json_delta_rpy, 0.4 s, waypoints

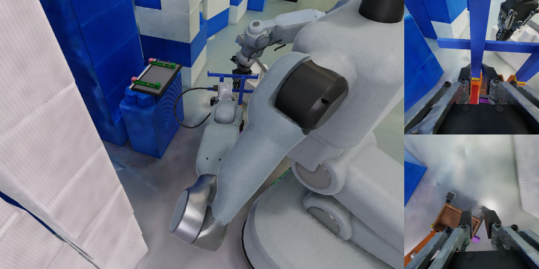R 483 -210 230, 18 5 -98, -33 -94 -11, 18. L 426 -45 300, 65 -58 -50, -66 -75 0, 17. Camera -143 566 1000, 50 -44 -75, -66 -75 0

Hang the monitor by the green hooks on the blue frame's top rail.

{"right": {"position": {"x": 1.7, "y": 0.2, "z": 1.4}, "rotation": {"roll": -0.1, "pitch": -0.2, "yaw": 0.1}, "grip": 0.19}, "left": {"position": {"x": 4.5, "y": -17.5, "z": -2.0}, "rotation": {"roll": 0.1, "pitch": 0.1, "yaw": -2.1}, "grip": 0.00}}
